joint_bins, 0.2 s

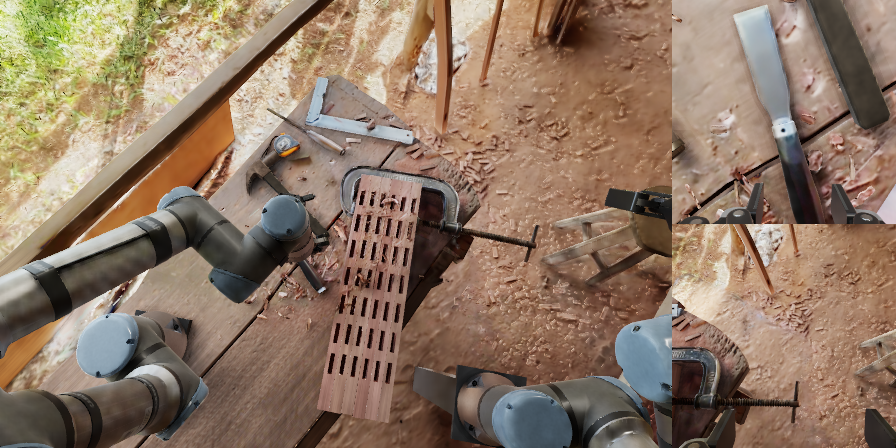R joints -73 -54 -113 -77 82 16, 376 -460 413, 45 0 -89, -1 -100 -1, 87. L joints -121 -87 -132 -51 90 -58, 257 91 83, 0 0 -100, 45 -89 0, 50. Camera 80 -26 1013, 28 5 -96, 18 -98 0

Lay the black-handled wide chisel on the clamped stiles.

128 128 128 128 128 128 255 128 125 126 133 128 119 147
